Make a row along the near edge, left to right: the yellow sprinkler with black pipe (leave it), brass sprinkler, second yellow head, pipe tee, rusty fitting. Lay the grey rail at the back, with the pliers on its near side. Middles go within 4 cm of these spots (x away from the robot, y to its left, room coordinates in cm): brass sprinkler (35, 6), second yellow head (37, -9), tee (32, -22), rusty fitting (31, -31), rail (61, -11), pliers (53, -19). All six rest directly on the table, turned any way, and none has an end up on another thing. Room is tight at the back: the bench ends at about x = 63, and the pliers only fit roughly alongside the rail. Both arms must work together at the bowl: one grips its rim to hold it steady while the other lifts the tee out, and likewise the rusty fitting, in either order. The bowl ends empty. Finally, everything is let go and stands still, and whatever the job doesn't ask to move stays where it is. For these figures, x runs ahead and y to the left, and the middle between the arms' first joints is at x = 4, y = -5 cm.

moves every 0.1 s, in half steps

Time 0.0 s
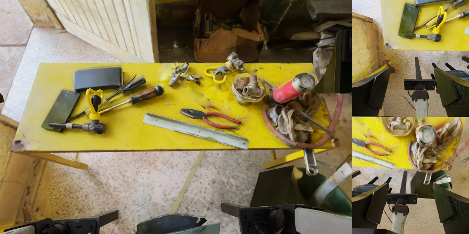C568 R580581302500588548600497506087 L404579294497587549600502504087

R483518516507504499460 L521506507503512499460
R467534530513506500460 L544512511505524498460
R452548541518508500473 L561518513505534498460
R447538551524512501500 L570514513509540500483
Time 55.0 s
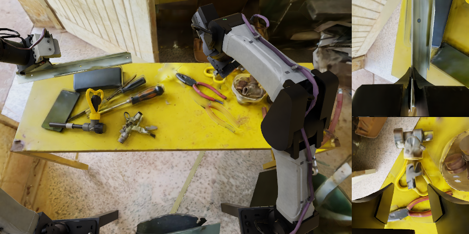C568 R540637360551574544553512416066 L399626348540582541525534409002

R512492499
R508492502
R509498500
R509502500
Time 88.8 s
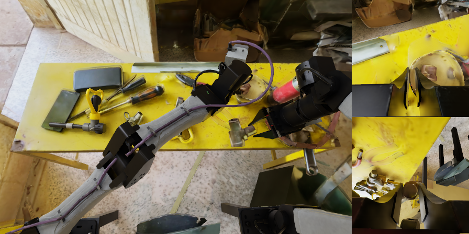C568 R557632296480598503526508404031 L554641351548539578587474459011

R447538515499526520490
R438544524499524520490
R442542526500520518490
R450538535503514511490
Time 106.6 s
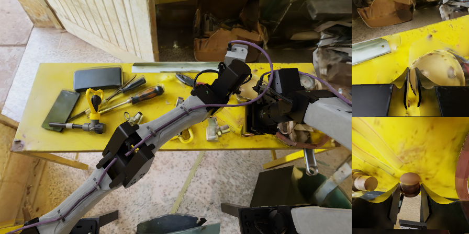C568 R560650300487597522599514496039 L554641351548539579588474460013

R499494502504500500513 L500500500500500500532
R499494502504500500512 L500498500500500500526
R499494502 L503490504
R499494502 L504488505
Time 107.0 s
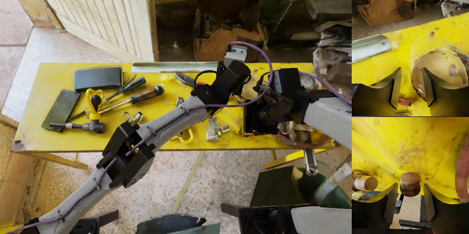C568 R560650300487597522599514496051 L553643351547541578588475460041

R499494502 L504486505
R499494502 L505484503505500496500
R505464498504500497500 L512436508513500484500
R512438495505502496500 L518386514522500475500
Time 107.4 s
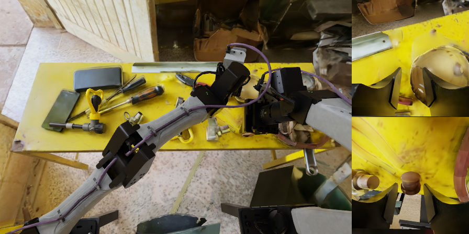C568 R560648300487596525599514497051 L553645350546543578589476460041

R518402487504500493500 L523338521533500463500
R516422486 L527330523533500463500
R515458480496500495500 L523348521528500467500
R522456466489500495500 L523346521530500464500
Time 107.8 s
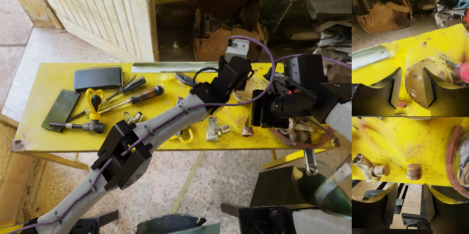C568 R560636301487594530599514497051 L554634352550533580586471458041

R520428452499500497500 L511340510532500465500
R517430464 L509350509530500468500
R515412458517498502500 L498324499534500466500
R513448466509498500500 L503340504530500468500
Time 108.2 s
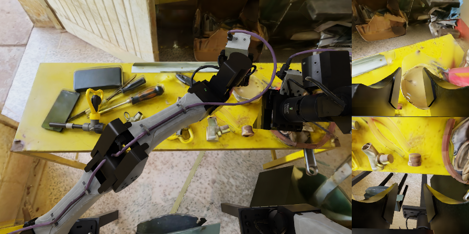C568 R561625297487592536599515499051 L555626352552525582584468457041

R515460467504498500500 L481368481522498480500
R512462472506498501500 L464388466517496489500
R511460474507498499500 L448408453513494497500
R509468482506498501500 L445398454514494498500
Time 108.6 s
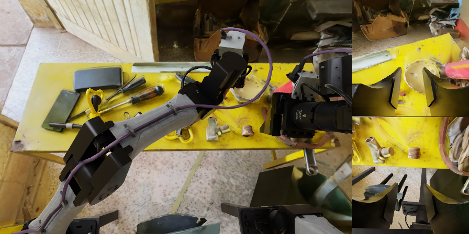C568 R562618292487590541599515499051 L547619346551526582585469457041

R506480492 L448396453517496498500
R506494496 L454406454514496498500
R505498498 L473420470516498495500
R504500500 L480436478513498497500
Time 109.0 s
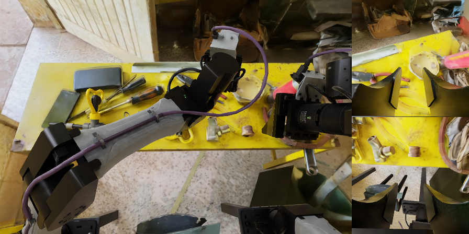C568 R562617291486590542599515500051 L539613339549527583586472458041

R502500501496500500500 L482454482511498501500
R502502501 L479462480507498504500
L481460481507498504500
R501502503 L484456483507498504500
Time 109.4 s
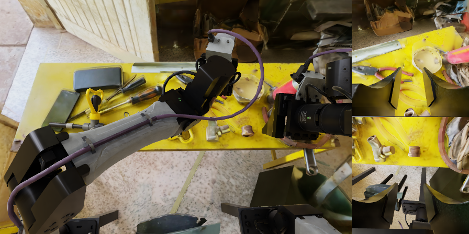C568 R562617291486590542599515500051 L535614336548530582587474458041

R503502504 L490456488508498502500
R503502504 L496458491509498500500
R503502504 L498462495510498498500
R503502504 L503466499511498497500
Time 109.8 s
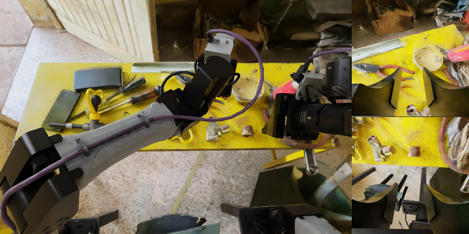C568 R562617291486590542599515500051 L534614335548532582588475458041

R503502504 L507468504510500494500
R503502504 L512466508511500492500
R504502502 L515470510511502492500
L515472510511502492500
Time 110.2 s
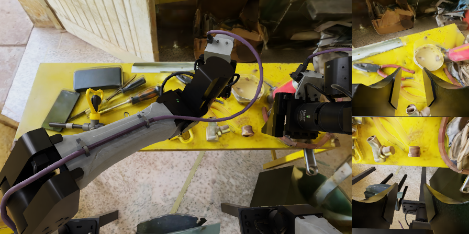C568 R562617291486590541599515500051 L534614335548532582588476458041

L515472510511502492500
L515470510511502492500
L515472510511502492500
L514470512511502492500
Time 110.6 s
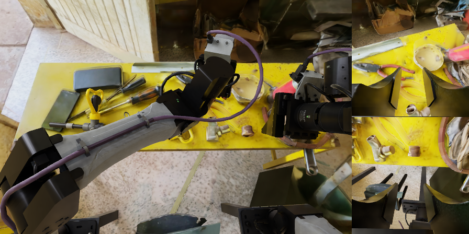C568 R562617291487590541599515500051 L534614335548532582588476458041

L514472512511500492500
L514472512511500492500
L514470512511500492500
L514472512511502492500
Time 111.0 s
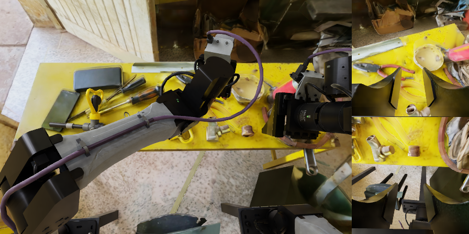C568 R562617291487590541599515499051 L534614335548532582588476458041

L515470510511502492500
L515472510511502492500
L514472512511500492500
L514472512511500492500
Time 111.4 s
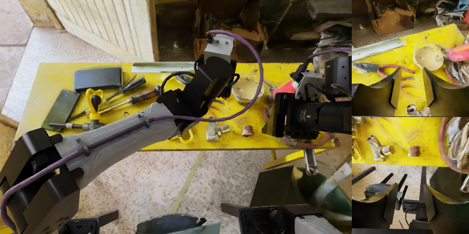C568 R562617291487590541599515499051 L534614335548532582588476458041

L514472512511502492500
L515472510511502492500
L515470510511502492500
L514472512511500492500
L514470512511500492500
L514470512511500492500
L515472510511502492500
L515472510511502492500
L515472510511502492500
L514472512511502492500
L514472512511502492500
done
